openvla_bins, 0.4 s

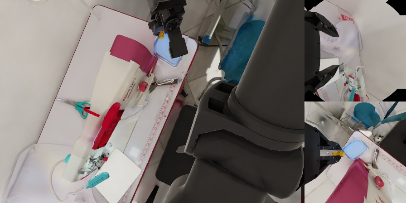R 28 -257 685, -2 -10 99, -95 30 1, 21. L -279 482 640, -53 -49 69, 62 -78 -8, 108. Camera 816, -18 -5 -98

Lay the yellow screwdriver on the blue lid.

153 161 148 131 131 123 0 128 128 128 128 128 128 255
